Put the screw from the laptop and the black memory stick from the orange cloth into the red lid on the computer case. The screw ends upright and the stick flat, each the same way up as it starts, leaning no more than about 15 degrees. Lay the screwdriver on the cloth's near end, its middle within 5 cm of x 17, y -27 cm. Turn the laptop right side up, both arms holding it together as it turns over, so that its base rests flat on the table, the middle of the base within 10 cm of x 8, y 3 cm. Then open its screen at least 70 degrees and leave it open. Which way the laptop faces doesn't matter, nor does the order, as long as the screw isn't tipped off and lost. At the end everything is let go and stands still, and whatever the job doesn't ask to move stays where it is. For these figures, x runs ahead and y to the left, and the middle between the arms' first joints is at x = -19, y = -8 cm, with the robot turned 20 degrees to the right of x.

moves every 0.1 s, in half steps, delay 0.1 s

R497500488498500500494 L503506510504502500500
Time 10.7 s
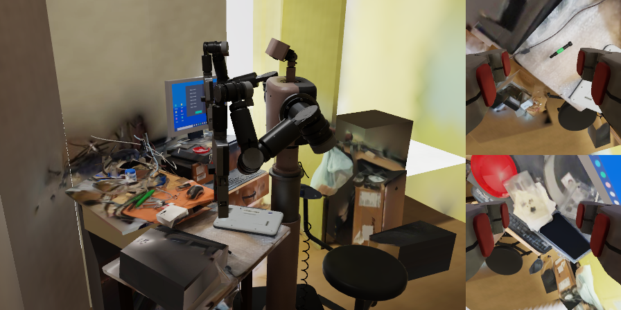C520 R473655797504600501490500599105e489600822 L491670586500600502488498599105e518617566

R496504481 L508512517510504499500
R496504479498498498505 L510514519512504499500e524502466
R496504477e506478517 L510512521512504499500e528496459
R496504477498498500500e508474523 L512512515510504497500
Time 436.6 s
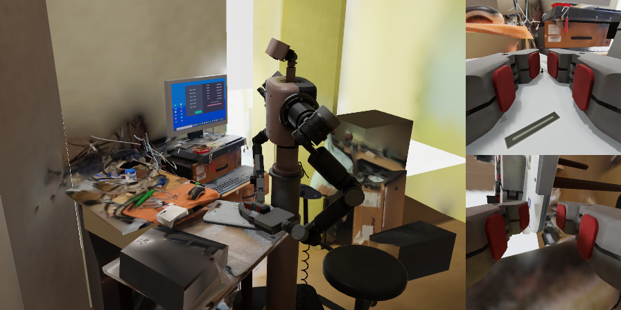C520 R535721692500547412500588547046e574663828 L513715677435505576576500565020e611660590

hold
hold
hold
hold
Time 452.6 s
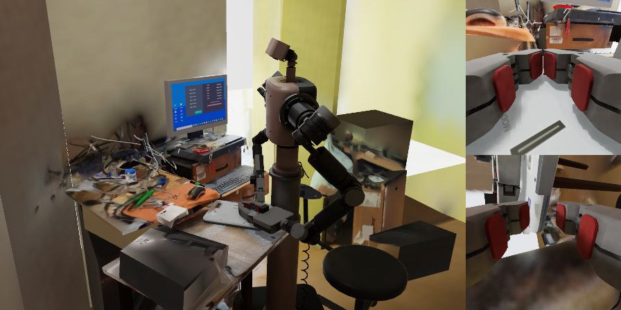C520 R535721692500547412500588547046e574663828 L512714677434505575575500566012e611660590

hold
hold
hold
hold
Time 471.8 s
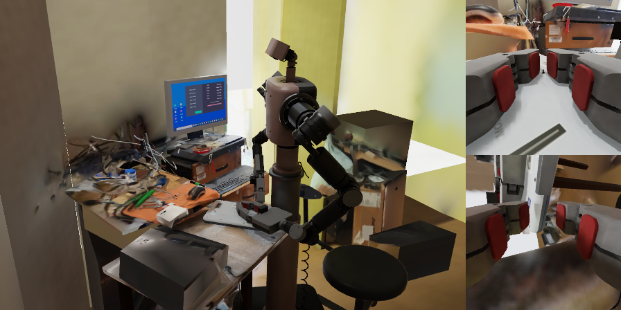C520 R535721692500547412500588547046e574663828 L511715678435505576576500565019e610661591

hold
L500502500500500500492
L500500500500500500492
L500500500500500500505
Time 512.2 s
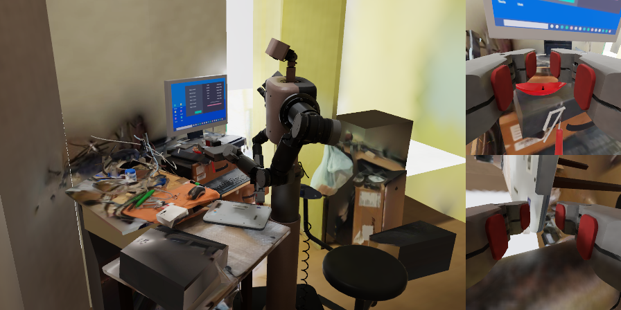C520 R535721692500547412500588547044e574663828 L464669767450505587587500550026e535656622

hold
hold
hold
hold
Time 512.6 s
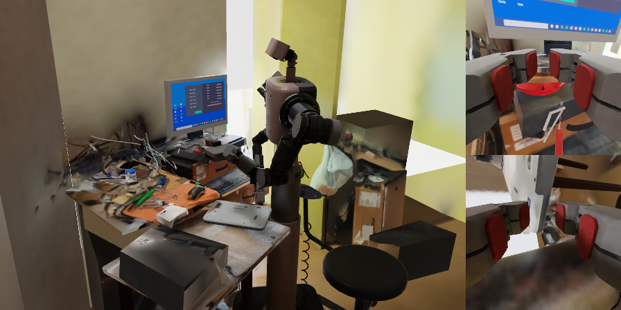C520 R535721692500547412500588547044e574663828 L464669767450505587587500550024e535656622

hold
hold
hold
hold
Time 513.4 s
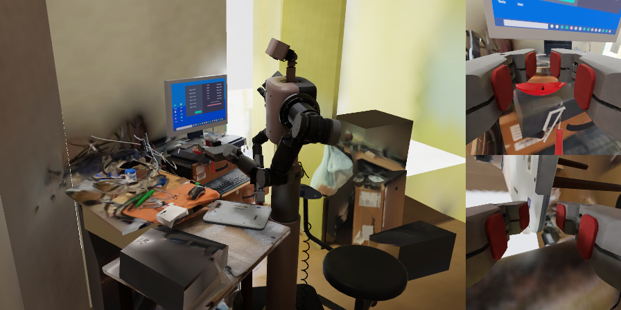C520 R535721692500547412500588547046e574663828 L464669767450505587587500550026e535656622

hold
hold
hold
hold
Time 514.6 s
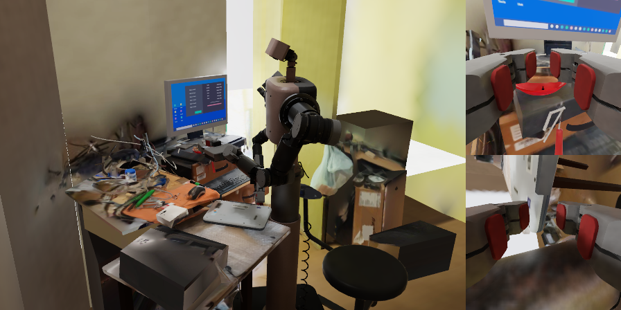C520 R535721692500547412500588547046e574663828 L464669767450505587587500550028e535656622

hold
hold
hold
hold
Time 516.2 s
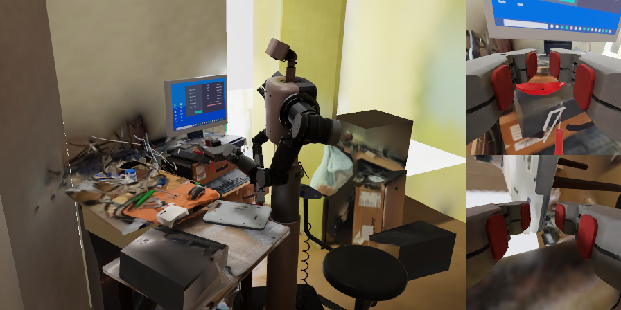C520 R535721692500547412500588547045e574663828 L464669767450505587587500550024e535656622

hold
hold
hold
hold
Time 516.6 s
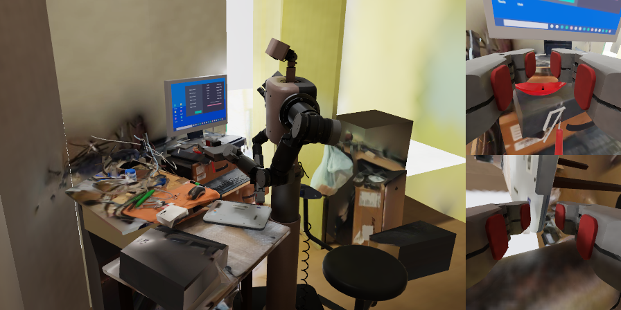C520 R535721692500547412500588547044e574663828 L464669767450505587587500550028e535656622

hold
hold
hold
hold
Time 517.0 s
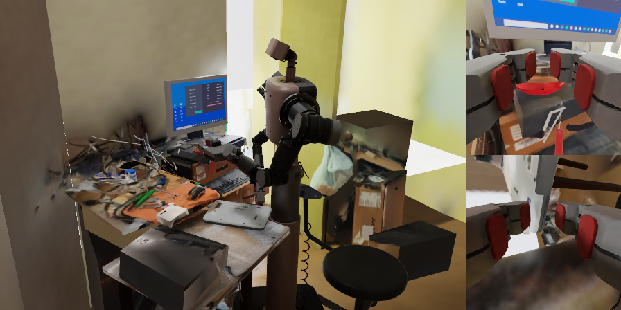C520 R535721692500547412500588547044e574663828 L464669767450505587587500550028e535656622

hold
hold
hold
hold
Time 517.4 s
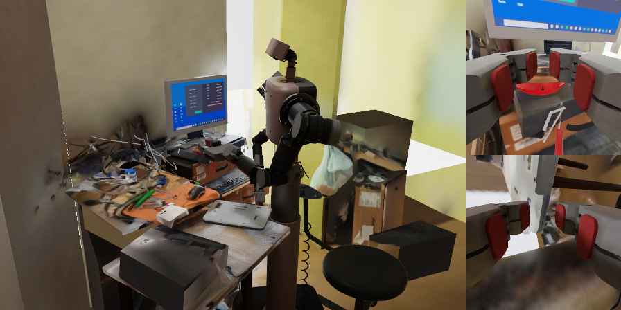C520 R535721692500547412500588547044e574663828 L464669767450505587587500550024e535656622

hold
hold
hold
hold
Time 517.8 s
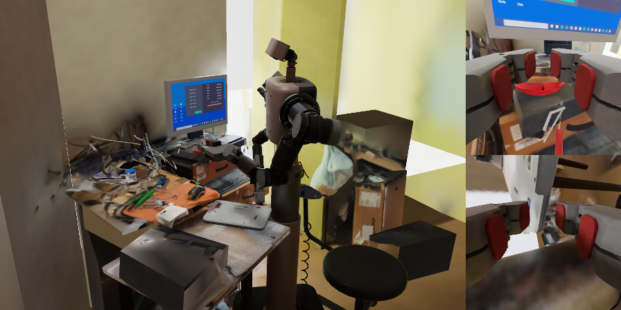C520 R535721692500547412500588547044e574663828 L464669767450505587587500550028e535656622

hold
hold
hold
hold
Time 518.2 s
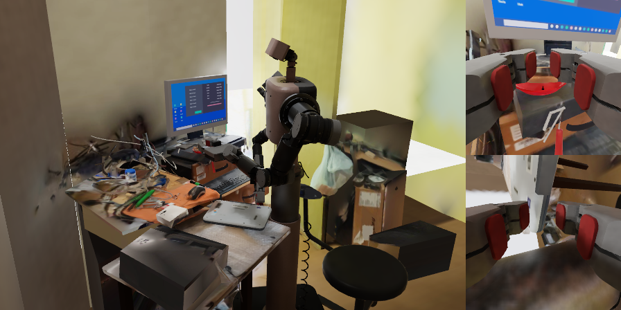C520 R535721692500547412500588547046e574663828 L464669767450505587587500550026e535656622

hold
hold
hold
hold
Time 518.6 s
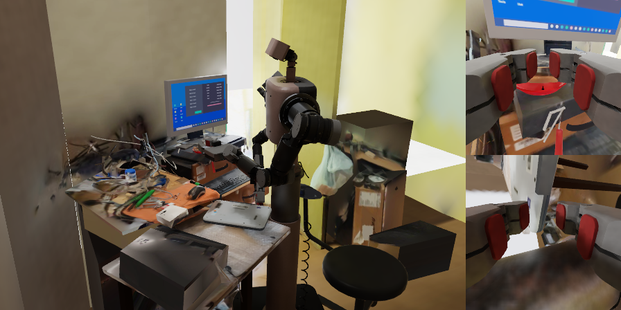C520 R535721692500547412500588547045e574663828 L464669767450505587587500550024e535656622

hold
hold
hold
hold
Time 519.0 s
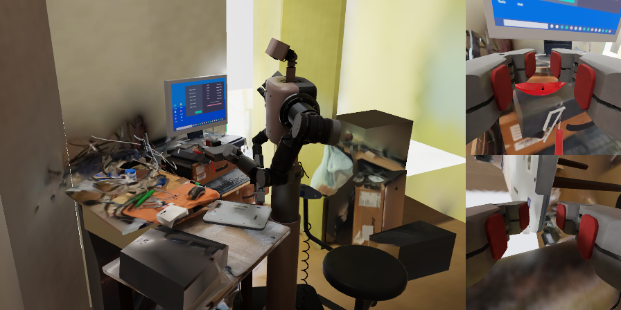C520 R535721692500547412500588547046e574663828 L464669767450505587587500550028e535656622

hold
hold
hold
hold
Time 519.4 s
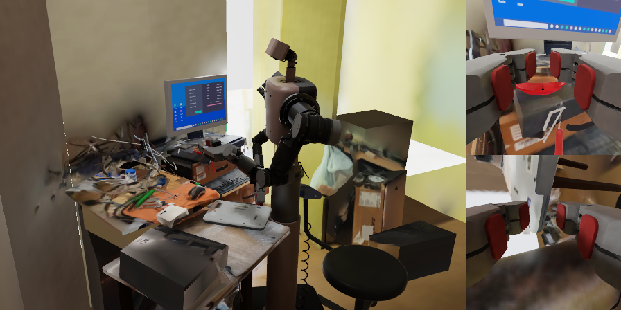C520 R535721692500547412500588547047e574663828 L464669767450505587587500550026e535656622

hold
hold
hold
hold
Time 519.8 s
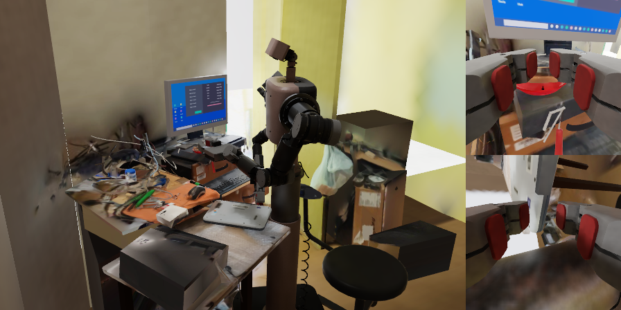C520 R535721692500547412500588547046e574663828 L464669767450505587587500550024e535656622

hold
hold
hold
hold
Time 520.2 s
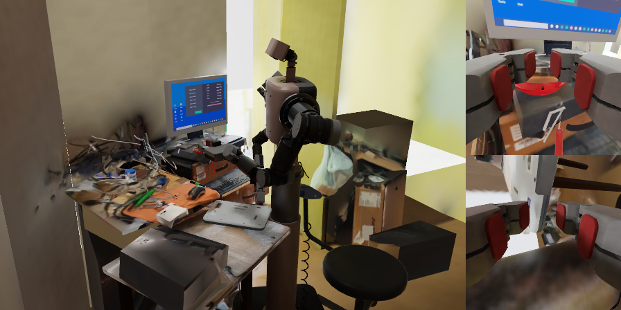C520 R535721692500547412500588547046e574663828 L464669767450505587587500550028e535656622

hold
hold
hold
hold
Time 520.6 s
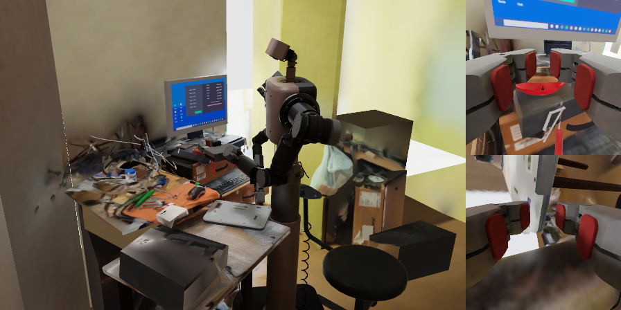C520 R535721692500547412500588547044e574663828 L464669767450505587587500550026e535656622

hold
hold
hold
hold
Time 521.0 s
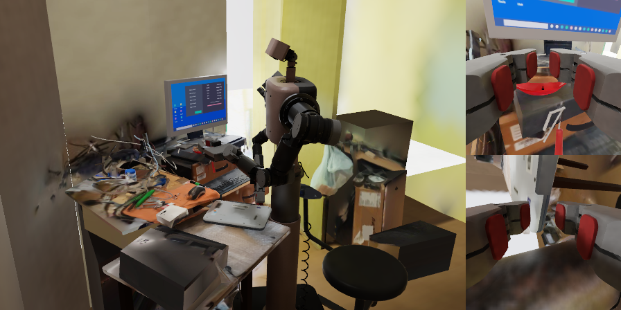C520 R535721692500547412500588547044e574663828 L464669767450505587587500550025e535656622

hold
hold
hold
hold
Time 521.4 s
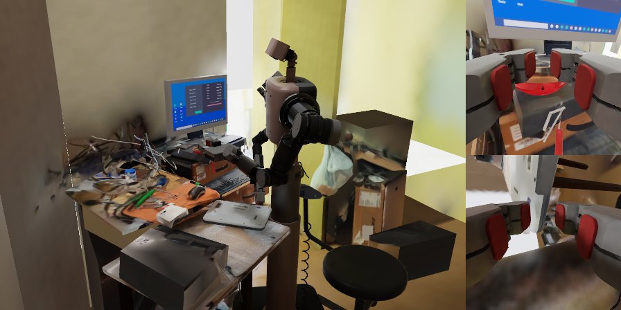C520 R535721692500547412500588547045e574663828 L464669767450505587587500550028e535656622

hold
hold
hold
hold
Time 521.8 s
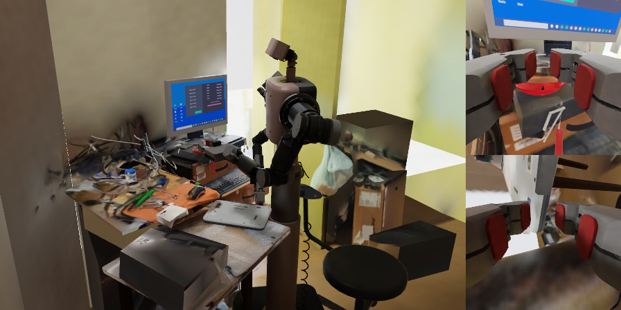C520 R535721692500547412500588547043e574663828 L464669767450505587587500550026e535656622

hold
hold
hold
hold
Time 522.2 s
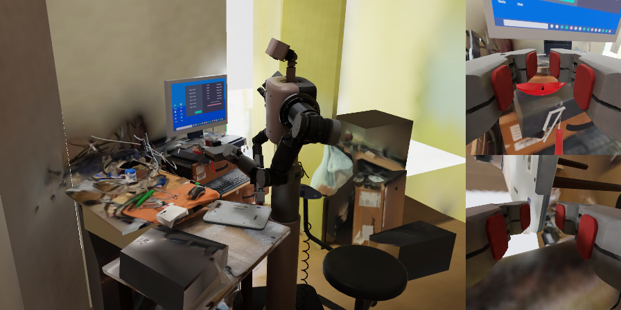C520 R535721692500547412500588547044e574663828 L464669767450505587587500550025e535656622

hold
hold
hold
hold
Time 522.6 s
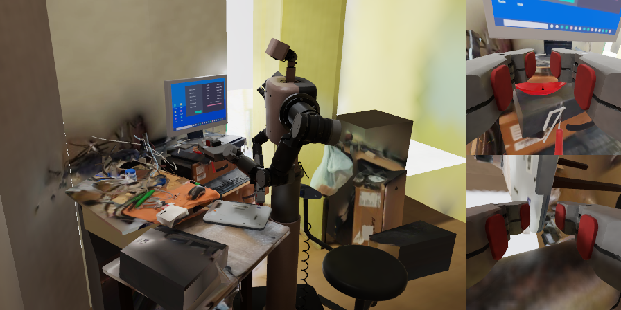C520 R535721692500547412500588547044e574663828 L464669767450505587587500550028e535656622

hold
hold
hold
hold
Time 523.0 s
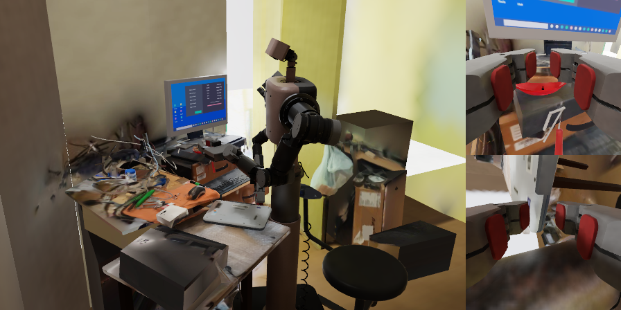C520 R535721692500547412500588547045e574663828 L464669767450505587587500550026e535656622

hold
hold
hold
hold
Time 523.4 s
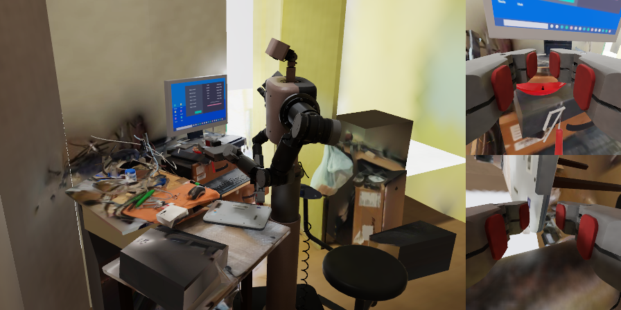C520 R535721692500547412500588547045e574663828 L464669767450505587587500550024e535656622

hold
hold
hold
hold
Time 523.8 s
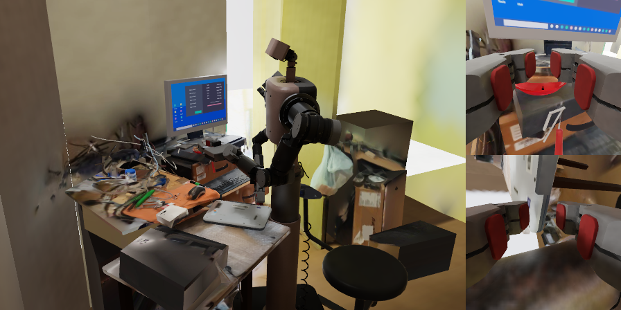C520 R535721692500547412500588547045e574663828 L464669767450505587587500550028e535656622

hold
hold
hold
hold
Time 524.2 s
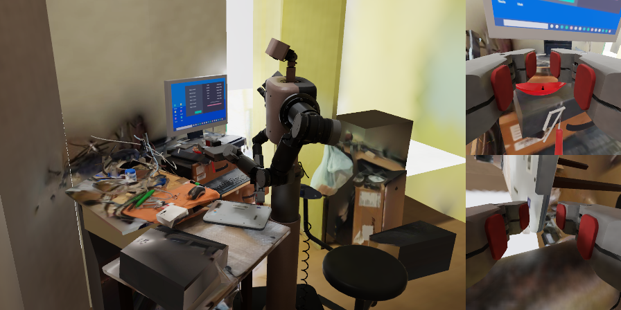C520 R535721692500547412500588547047e574663828 L464669767450505587587500550026e535656622

hold
hold
hold
hold
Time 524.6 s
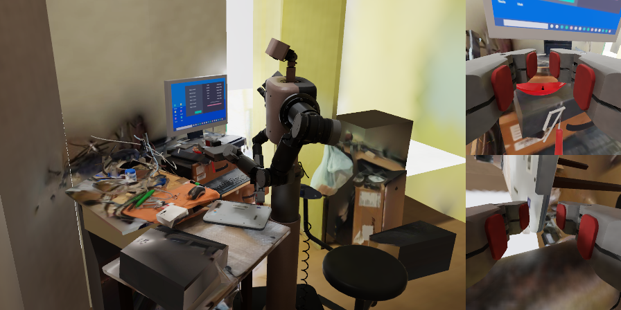C520 R535721692500547412500588547046e574663828 L464669767450505587587500550024e535656622

hold
hold
hold
hold
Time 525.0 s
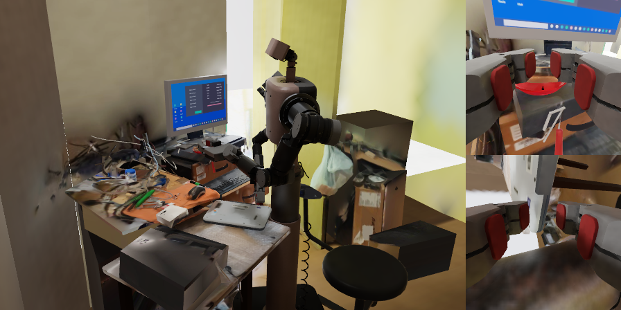C520 R535721692500547412500588547046e574663828 L464669767450505587587500550028e535656622

hold
hold
hold
hold
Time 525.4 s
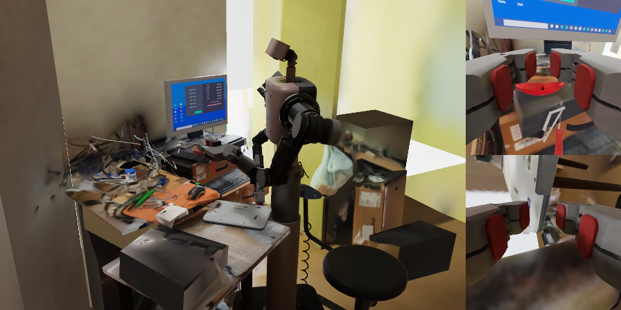C520 R535721692500547412500588547046e574663828 L464669767450505587587500550028e535656622

hold
hold
hold
hold
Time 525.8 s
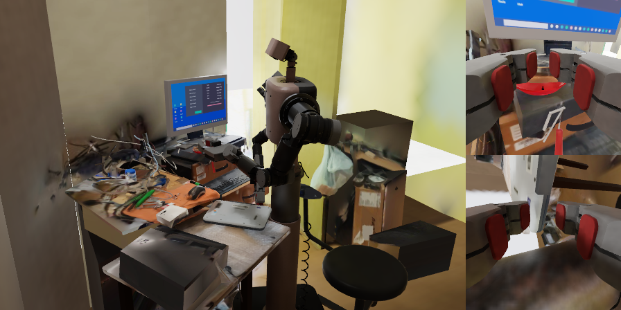C520 R535721692500547412500588547046e574663828 L464669767450505587587500550024e535656622

hold
hold
hold
hold
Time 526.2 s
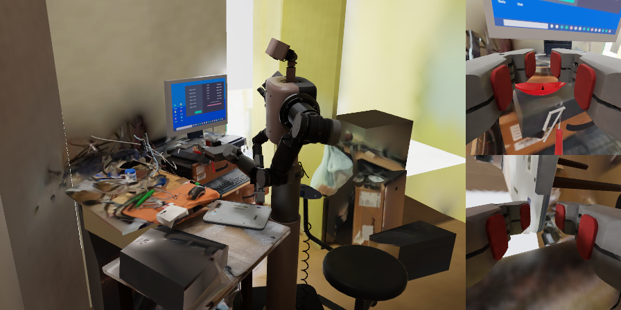C520 R535721692500547412500588547045e574663828 L464669767450505587587500550028e535656622

hold
hold
hold
hold
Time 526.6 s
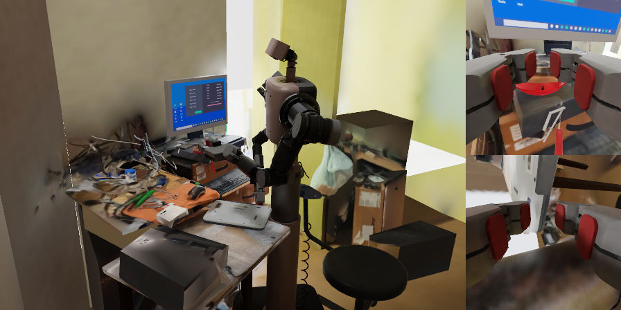C520 R535721692500547412500588547043e574663828 L464669767450505587587500550026e535656622

hold
hold
hold
hold
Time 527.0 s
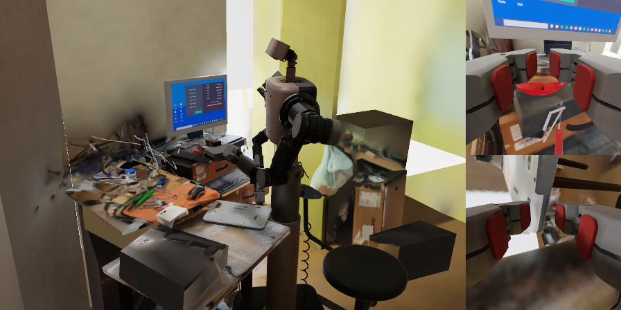C520 R535721692500547412500588547044e574663828 L465669767450505587587500550024e535656622

L505500488
L510498477500502500500
L513498475
L511498475498502500500
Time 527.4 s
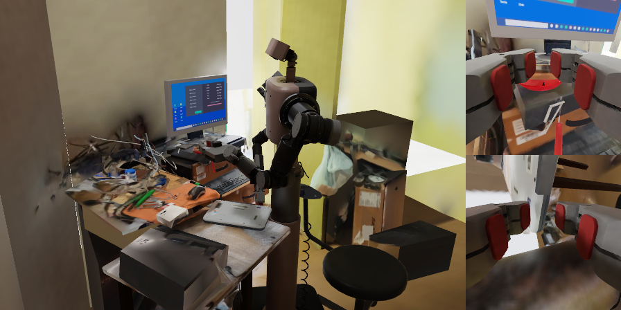C520 R535721692500547412500588547044e574663828 L466669764451506587587500549028e535657618

L513498475
L513498475498504500500
L513500475
L510498477
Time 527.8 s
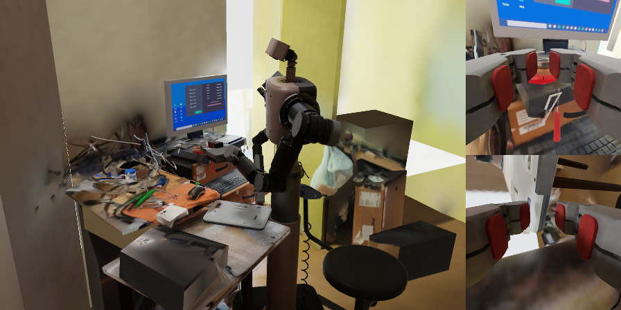C520 R535721692500547412500588547044e574663828 L468668759453507588588500547026e533657611

L510500477500502498500
L511500475
L511502475502502498500
L511500475
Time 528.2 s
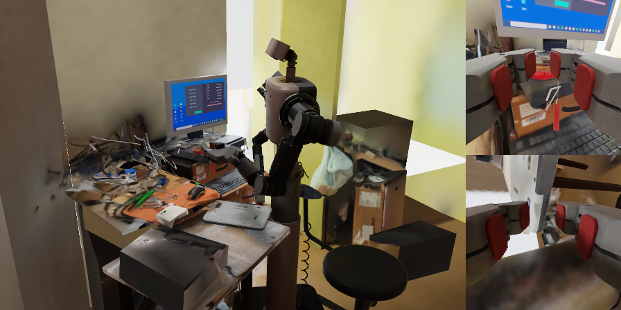C520 R535721692500547412500588547045e574663828 L470668754454507588589499546027e532657605

L511500475502502498500
L511500475
L509502473502500498500
L510502477
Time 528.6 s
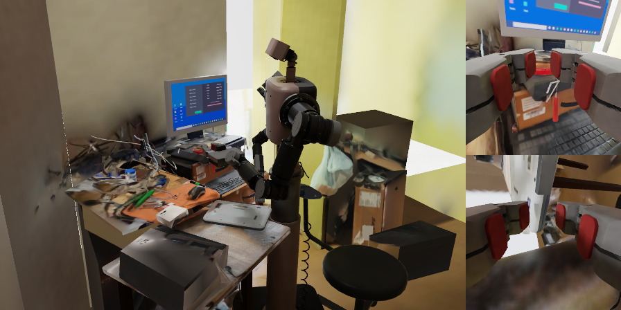C520 R535721692500547412500588547045e574663828 L473668748455506589589498545028e533658598

L508504477504500496500
L509504475507500495500
L509506473507500495500
L509506475507500495500
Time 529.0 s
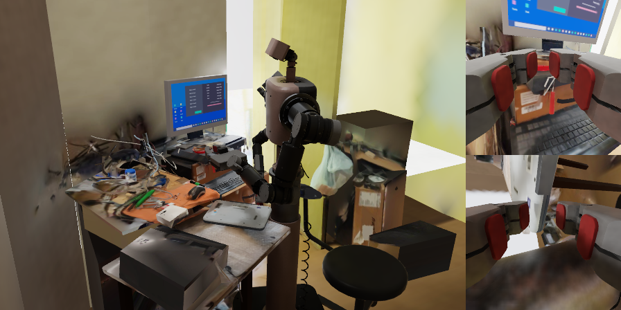C520 R535721692500547412500588547046e574663828 L475668744456504590589494545024e537660594

L507508475507500495500
L507506473507500495500
L507506473507500495500
L506506481506498497500
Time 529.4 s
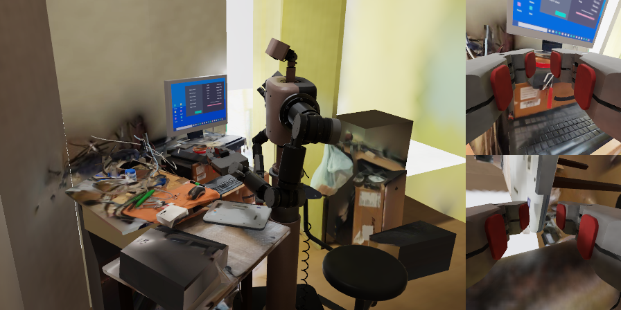C520 R535721692500547412500588547046e574663828 L477669737456501590589487544028e542662589

L506508481506498497500
L506508477509500493500
L505508472509498493500
L507508473509498495500
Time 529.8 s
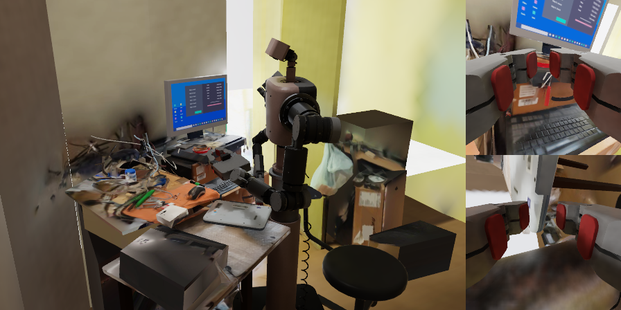C520 R535721692500547412500588547046e574663828 L479670733455497589588481543026e547664586

L509512475509498493500
L507510475509498493500
L504508480507500495500
L504506480507500495500e534510500
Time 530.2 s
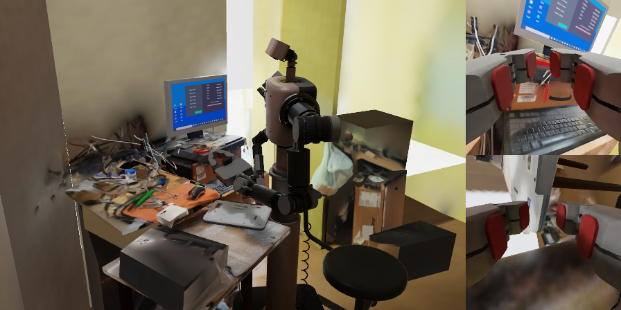C520 R535721692500547412500588547046e574663828 L481671727454493589587474543025e554666584

L507506475509498495500e544512501
L507508473509496495500
L507510475509498493500
L507508475509500495500
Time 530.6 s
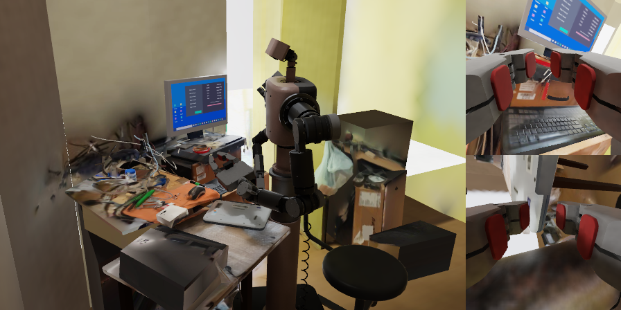C520 R535721692500547412500588547046e574663828 L482672723453489588585469542029e560668584

L505508474509498493500
L502508478507498495500
L506506479507500495500
L506508477509498495500
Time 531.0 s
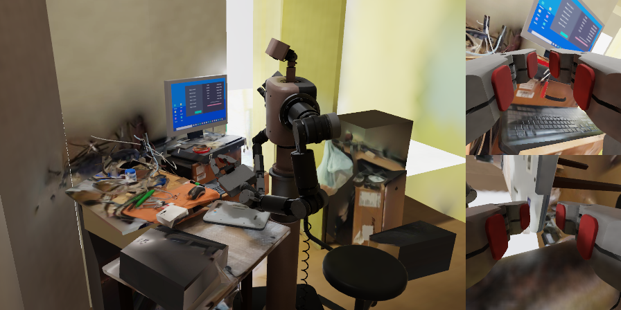C520 R535721692500547412500588547046e574663828 L483674717452485587584462540024e566669583

L507510475509498495500
L507510475509498493500
L507508475511498493500
L507508475511498493500
